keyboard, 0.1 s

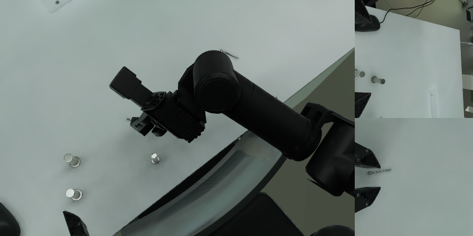R -80 933 257, -35 90 24, 56 0 83, 34. L -255 771 1, -43 58 69, 86 3 51, 108. Camera 1002, 0 97 25, 100 0 0

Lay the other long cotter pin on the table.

R> d12 r1 w4 e2 z2
